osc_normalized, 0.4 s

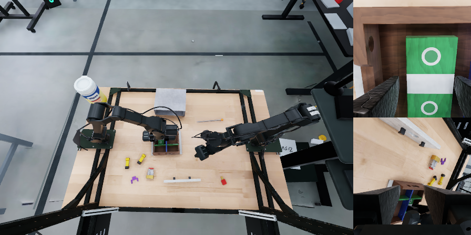R -111 -93 164, -25 63 -73, -37 64 68, 35. L 6 118 19, 1 0 -100, 6 -100 0, 43. Camera -243 14 920, 40 1 -92, 2 -100 0

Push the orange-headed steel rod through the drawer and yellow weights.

[0.190, -0.160, -0.091, -0.015, -0.246, 0.158, 0.15, 0.001, -0.004, 0.134, -0.002, 0.000, -0.001, -0.22]
